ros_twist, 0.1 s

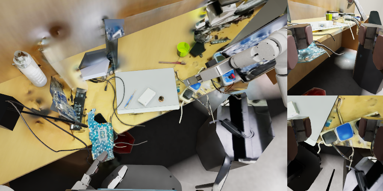R 597 -253 169, 24 29 -93, 51 -85 -14, 101. L 213 116 69, 83 -55 -6, -55 -83 0, 100. Camera 73 -18 1241, 37 1 -93, 2 -100 0

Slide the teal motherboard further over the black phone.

right_twist: {linear: {x: 0.000, y: 0.000, z: 0.000}, angular: {x: 0.00, y: 0.00, z: 0.00}}
right_gripper: {position: 0.101}
left_twist: {linear: {x: -0.014, y: -0.004, z: -0.006}, angular: {x: 0.02, y: -0.01, z: -0.02}}
left_gripper: {position: 0.099}
